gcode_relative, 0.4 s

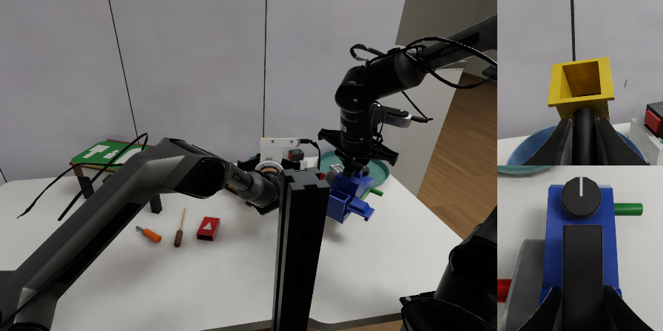R 298 -272 164, 32 -32 -89, -77 -64 -5, 20. L 494 -120 109, 97 -22 -5, -22 -97 3, 13. Camera -224 70 498, 85 -16 -50, -18 -98 0

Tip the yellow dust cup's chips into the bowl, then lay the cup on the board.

T1 G91 G1 X0.3 Y-0.2 Z-0.5 A0.0 B0.0 C0.0 S0.0
T2 G91 G1 X3.4 Y-7.6 Z3.4 A-2.2 B1.4 C0.5 S0.0
